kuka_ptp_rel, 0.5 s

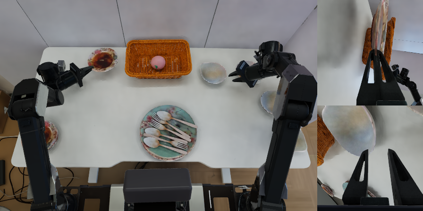R joints -9 145 -113 43 30 31, 501 -329 79, 32 45 -83, -49 -67 -56, 27. L joints 10 152 -75 -54 -52 -73, 560 295 68, 69 -69 -24, 17 -16 97, 2. Camera 2 -2 856, 43 -1 -90, -1 -100 0

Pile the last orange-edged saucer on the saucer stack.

R: GRIP(27.9)
L: PTP_REL {A1 14.64, A2 -12.45, A3 11.75, A4 26.33, A5 -17.80, A6 28.20}
L: GRIP(0.0)
